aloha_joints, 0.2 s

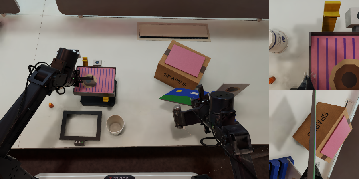R joints 8 59 69 -55 -2 -100, 285 -265 241, 67 12 -73, 69 26 67, 5. L joints -23 98 97 -60 -11 -18, 409 172 175, 47 -2 -88, -4 -100 0, 0. Camera 8 -11 957, 41 -6 -91, -2 -100 6
[-0.398, 1.704, 1.687, -1.051, -0.196, -0.308, 0.00, 0.142, 1.036, 1.199, -0.968, -0.029, -1.749, 0.06]

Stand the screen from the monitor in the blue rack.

[-0.398, 1.704, 1.687, -1.051, -0.196, -0.308, 0.00, 0.093, 1.069, 1.261, -1.102, 0.079, -1.752, 0.00]
